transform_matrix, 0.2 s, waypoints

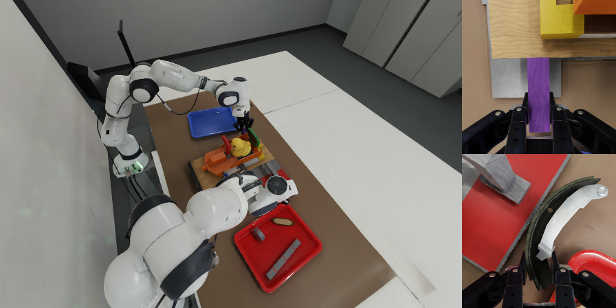R 625 -247 42, 29 19 -94, 55 -84 0, 31. L 679 190 85, 3 -20 -98, -100 0 -3, 25. Camera 245 -528 951, 26 55 -79, 90 -43 0
right matrix: 0.786 0.546 0.290 0.625 0.513 -0.838 0.188 -0.247 0.345 0.001 -0.939 0.042; gripper: 0.031
left matrix: -0.003 -0.999 0.033 0.679 -0.980 -0.004 -0.199 0.190 0.199 -0.033 -0.980 0.085; gripper: 0.025

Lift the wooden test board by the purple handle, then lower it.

right matrix: 0.788 0.546 0.286 0.624 0.513 -0.838 0.187 -0.247 0.342 -0.001 -0.940 0.042; gripper: 0.000
left matrix: -0.015 -0.991 0.132 0.676 -0.979 -0.012 -0.202 0.191 0.201 -0.133 -0.970 0.122; gripper: 0.000
